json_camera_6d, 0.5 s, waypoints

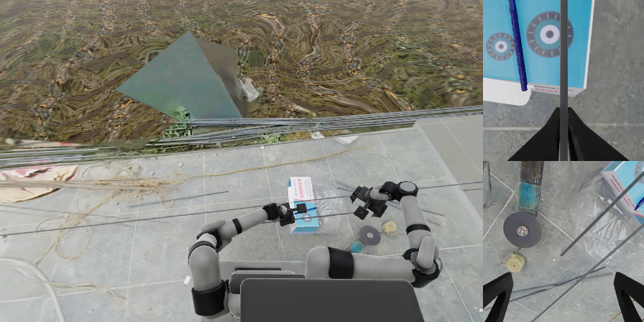R 530 203 1138, 1 57 82, -73 -55 40, 89. L 252 291 1309, 52 43 73, 11 82 -56, 7. Camera 1405, -2 -57 -82
{"right": {"position": [0.530, 0.203, 1.138], "rotation": [-0.680, 0.603, -0.416, -0.733, -0.554, 0.395], "gripper": 0.089}, "left": {"position": [0.252, 0.291, 1.309], "rotation": [0.846, -0.374, -0.380, 0.110, 0.820, -0.562], "gripper": 0.007}}

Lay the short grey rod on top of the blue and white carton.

{"right": {"position": [0.530, 0.203, 1.138], "rotation": [-0.681, 0.603, -0.416, -0.732, -0.554, 0.396], "gripper": 0.089}, "left": {"position": [0.277, 0.288, 1.314], "rotation": [0.842, -0.360, -0.401, 0.083, 0.822, -0.564], "gripper": 0.000}}
